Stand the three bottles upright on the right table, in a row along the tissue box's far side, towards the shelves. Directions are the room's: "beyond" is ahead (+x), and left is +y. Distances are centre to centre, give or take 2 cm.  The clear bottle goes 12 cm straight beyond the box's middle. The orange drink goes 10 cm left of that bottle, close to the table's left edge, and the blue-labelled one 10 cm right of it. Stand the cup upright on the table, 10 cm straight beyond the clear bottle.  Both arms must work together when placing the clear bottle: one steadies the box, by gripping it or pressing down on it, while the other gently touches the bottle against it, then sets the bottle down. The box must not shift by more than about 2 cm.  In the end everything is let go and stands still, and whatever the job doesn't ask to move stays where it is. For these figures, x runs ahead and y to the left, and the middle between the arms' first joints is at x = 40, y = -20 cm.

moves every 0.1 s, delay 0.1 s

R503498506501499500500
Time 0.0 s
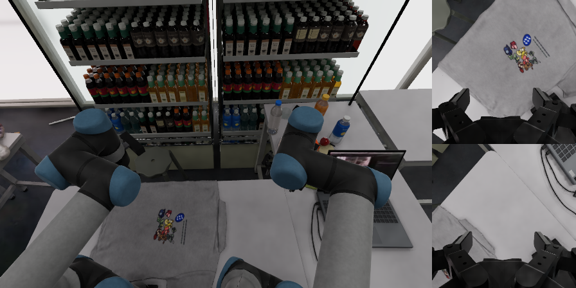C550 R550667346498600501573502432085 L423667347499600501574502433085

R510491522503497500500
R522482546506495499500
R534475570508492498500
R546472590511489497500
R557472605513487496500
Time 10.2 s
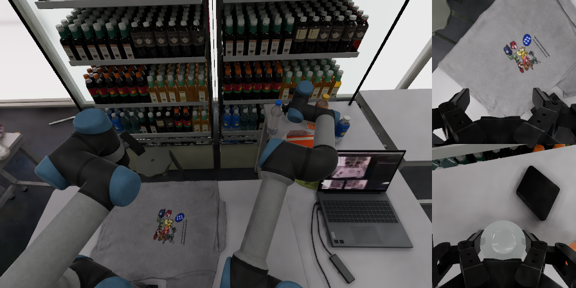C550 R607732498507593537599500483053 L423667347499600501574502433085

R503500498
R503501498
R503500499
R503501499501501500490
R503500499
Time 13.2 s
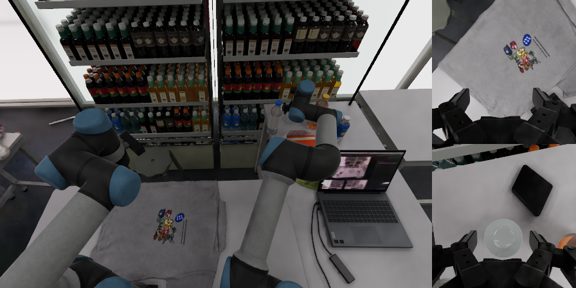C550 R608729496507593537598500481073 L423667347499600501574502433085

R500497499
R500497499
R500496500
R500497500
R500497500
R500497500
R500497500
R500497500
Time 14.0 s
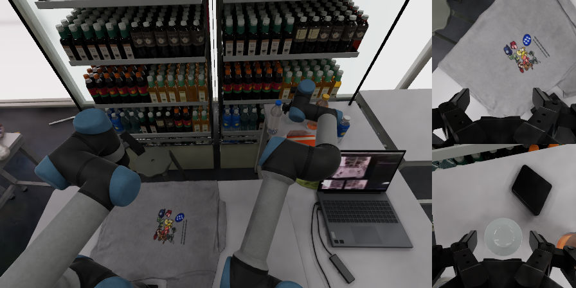C550 R608729496507593537598500481073 L423667347499600501574502433085

R500498500
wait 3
R487474499503498500500
R459420493507495500500
R433374482511493500500
R449406485508495500500
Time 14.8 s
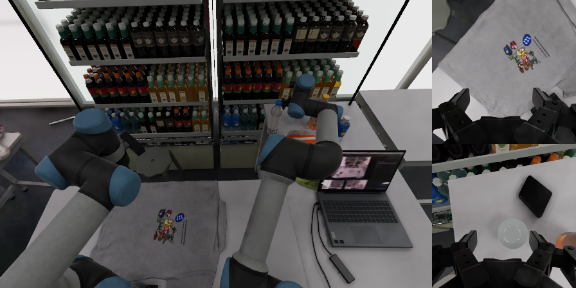C550 R600712494506591542599501484073 L423667347499600501574502433085

R463439486506496500500
R485479495502498501500
R488485495
R499502500
R499503500
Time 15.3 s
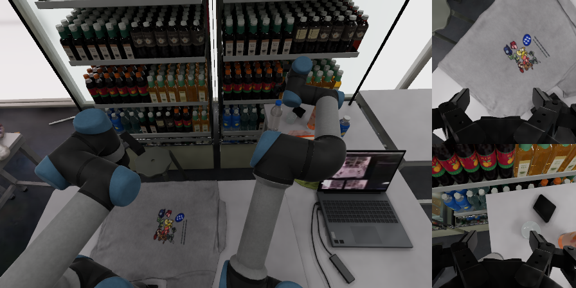C550 R587689490504587548599502488073 L423667347499600501574502433085

R499503500
R499503500
R499503500
R499503500
R499503500
R499502500
R499502500
R499502500
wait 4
R489493484497502500500
R470477452490507500500
R463470438487509499500
R476478458492506499500
R493492487
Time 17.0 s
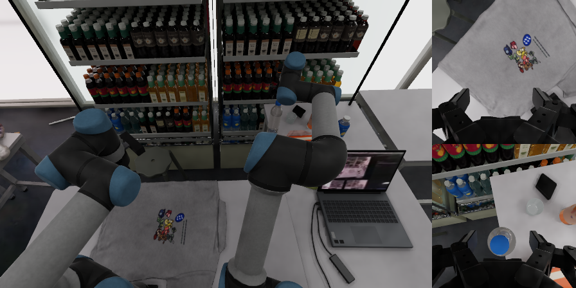C550 R577683476507592538598500481073 L423667347499600501574502433085

hold
R501498500
R501498499
R501498499
R501498500
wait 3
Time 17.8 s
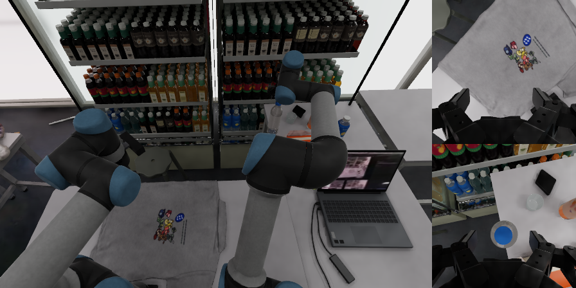C550 R576682474507592538598500481073 L423667347499600501574502433085

hold
L503499504
L510497514501501499500
L523493529503502497500
L536490546505503495500
L550488560507504493500
L563488572508505492500
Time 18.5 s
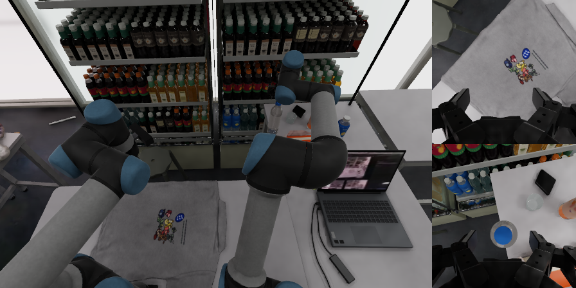C550 R576682474508592537598500480073 L432665359503600505572501431085

L577490581509506491500
L589494587509507490500
L600500590510507489500
L610506590510508487500
L619514587510508487500
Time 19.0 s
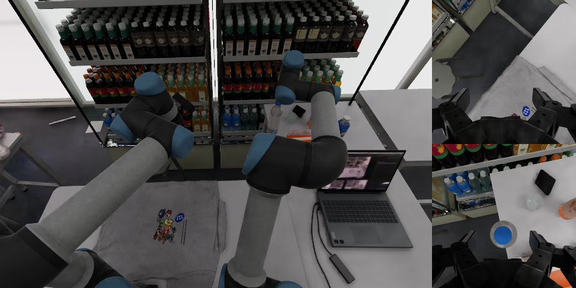C550 R577681474508592537598500480073 L471663395520597517565500424085

L625522581510509486500
L629531572510510486500
L629539562510511486500
L627545550509510486500
L623551539508510486500
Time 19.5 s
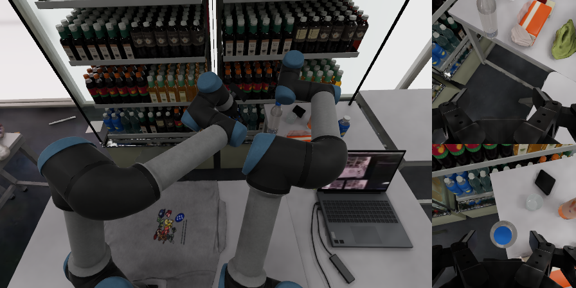C550 R577681474508592537598500480073 L528675428543586527553499415085

L615554527507510486500
L605556516507510487500
L593556506506509488500
L580553499505508490500
L567548495504507491500
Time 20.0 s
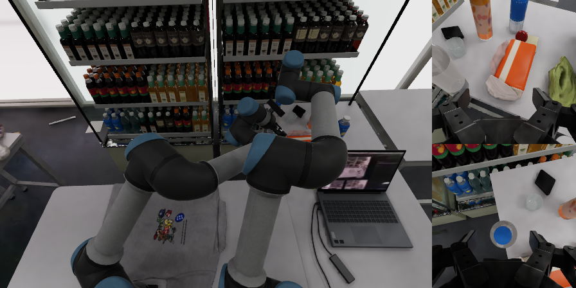C550 R577681474508592537598500480073 L577700436564572527539499408085

L552540493504506493500
L538531493503504494500
L523519494502503497500
L511509497
L504502499
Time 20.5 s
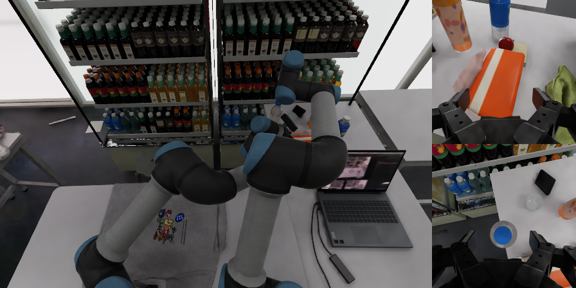C550 R577681474508592537598500480072 L595714433572565525533500405085

hold
L501502499
L501502499
L501502499
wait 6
R500505500 L501503502500500500460
R500510501 L501506503500500500460
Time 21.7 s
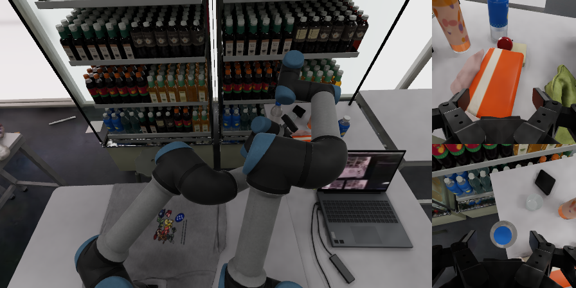C550 R577681474508592538598500480072 L596715433572565525532500405084

R500513501 L500507504500500500460
R500513502 L499507504500500500460
R500513501 L499506505500500500468
R500513501 L499505505500499500478
R500513501 L498504504500499500492
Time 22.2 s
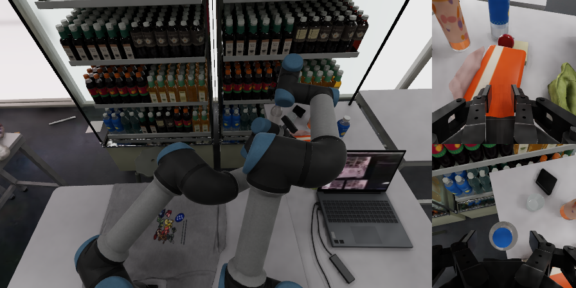C550 R577685475508592538598500480073 L596718434572565524532500405024

R500512501 L498505504
R500511501 L499505503
R499510500 L499504504
R499510500 L498503503
R499510500 L498503503
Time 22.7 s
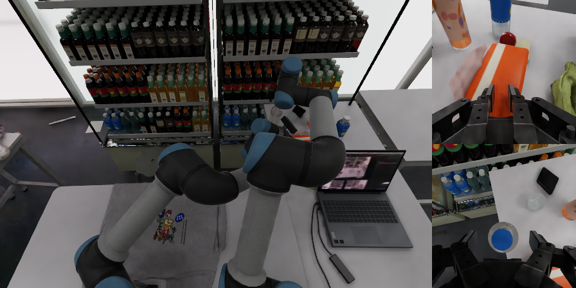C550 R577688475508592538598500480072 L596719435572565525533500405020

R499509500 L498503503
R499508500 L498503503
R499506500 L498503502
R499505500 L499503501
R499505500 L499504501
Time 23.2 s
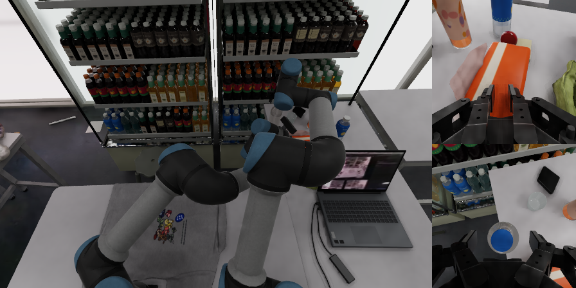C550 R577690475508592538598500480072 L596720436572564525533500405020

R499504500 L498504501
R499504500 L498504501
R499503499 L498505501
R499502499 L498505501
R499502500 L498506501
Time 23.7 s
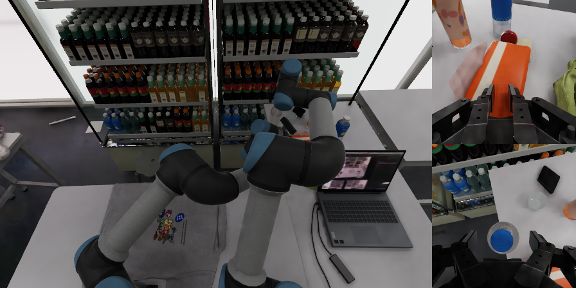C550 R577690475508592538598500480072 L596721436572564525533500405020

L498506501
L498507501
L498508501
L498509501
L498509501
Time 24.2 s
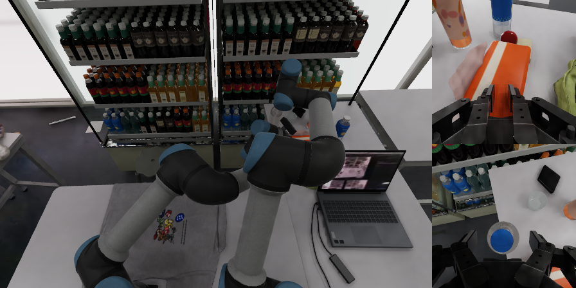C550 R577691475508592538598500480072 L597721436573564525533500405020

L497508500
L497508500
L497509500
L497508500
L497508500
L497509500
L497508500
L497508500
L497509500
L497508500
L497508500
L497509500
L497508500
R500500499500500500460 L497508500
R500500499500500500460 L497509500
R500500500500500500460 L497508500
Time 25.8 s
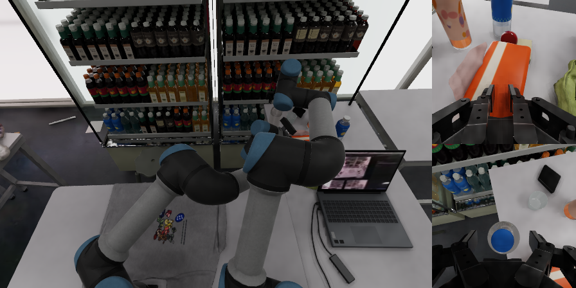C550 R577691475508592537598500480064 L597721436573563525533500405020

R500498500500500500460 L497508500
R500498500500500500460 L497508500
R500498500500500500468 L497508500
R500498500501500500471 L497508500
R500498500501500500472 L497508500
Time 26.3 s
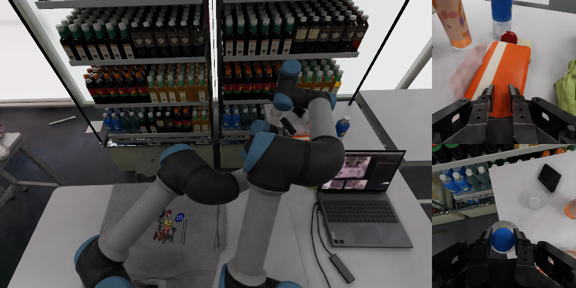C550 R577691475507593537598500480028 L597721436573563525533500405020

R500498500500500500472 L497508500
L497508500
L497508500
L497508500
L497508500
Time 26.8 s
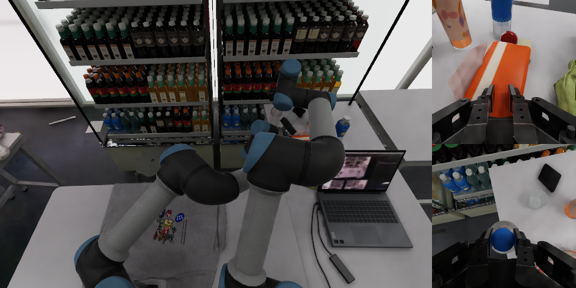C550 R577691475507593537598500480028 L597721436573563525533500405020

R503493500 L497508500
R506488500 L497508500
R511487499 L497508500
R514489498 L497508500
R516490497 L497508500
R517489497 L497508500
R517488497 L497508500
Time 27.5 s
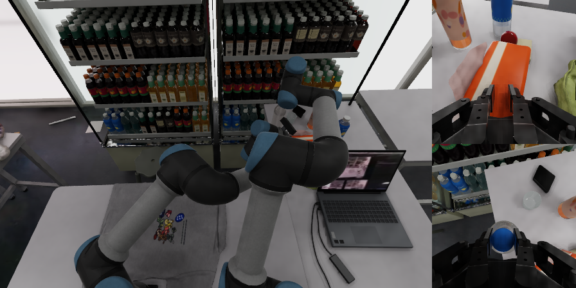C550 R581688474507593536598500480028 L597721436573563525533500405020

R513489498 L497508500
R513490498 L497508500
R515491498 L497508500
R518491497 L497508500
R517490497 L497508500
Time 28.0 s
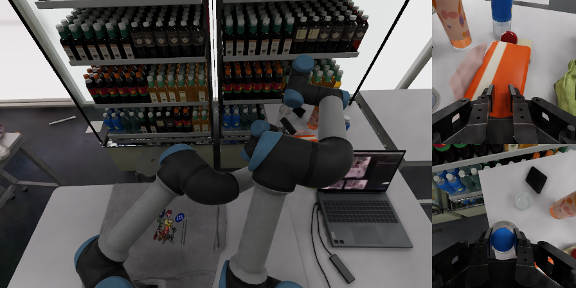C550 R588686473507593536598500480028 L597721436573563525533500405020

R517490497 L497508500
R515491497 L497508500
R515494497 L497508500
R515496497 L497508500
R517499496 L497508500
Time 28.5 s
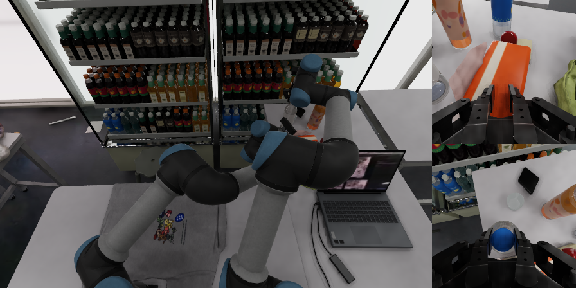C550 R594685471507593537598500480028 L597721436573563525533500405020

R517500496 L497508500
R516501496 L497508500
R515500496 L497508500
R514501496 L497508500
R509500497 L497508500
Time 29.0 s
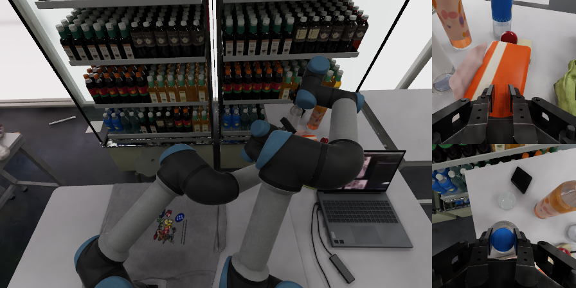C550 R601686470507593537598500480028 L597721436573563525533500405020

R508500497 L497508500
R507501496 L497508500
R509501495 L497508500
R508499495 L497508500
R508498495 L497508500
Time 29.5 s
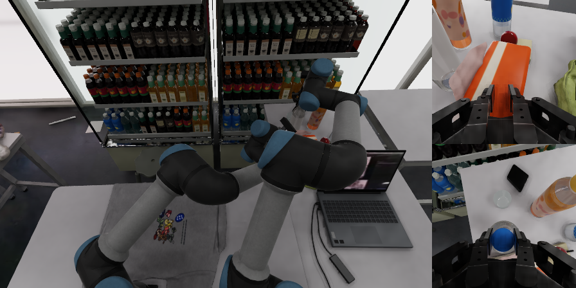C550 R604688468507593537598500480028 L597721436573563525533500405020

R507498496 L497508500
R506499496 L497508500
R505498497 L497508500
R504497496 L497508500
R503496496 L497508500
